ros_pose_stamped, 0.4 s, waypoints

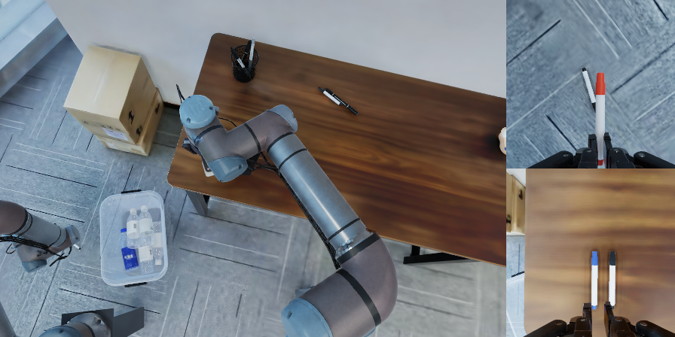R 489 -26 841, 0 0 -100, -32 -95 0, 16. L 405 741 165, 9 5 -99, -54 84 0, 9. Camera 138 -74 1854, 28 -8 -96, -10 -99 5
right_pose: {position: {x: 0.4891, y: -0.0260, z: 0.8412}, orientation: {x: 0.987, y: -0.163, z: 0.000, w: 0.002}}
right_gripper: {position: 0.0159}
left_pose: {position: {x: 0.4052, y: 0.7411, z: 0.1647}, orientation: {x: -0.279, y: 0.959, z: 0.014, w: 0.050}}
left_gripper: {position: 0.0089}

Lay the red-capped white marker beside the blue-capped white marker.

right_pose: {position: {x: 0.5276, y: -0.1509, z: 0.8422}, orientation: {x: 0.999, y: -0.034, z: 0.009, w: 0.000}}
right_gripper: {position: 0.0242}
left_pose: {position: {x: 0.4101, y: 0.6841, z: 0.2917}, orientation: {x: -0.361, y: 0.931, z: 0.018, w: 0.043}}
left_gripper: {position: 0.0000}
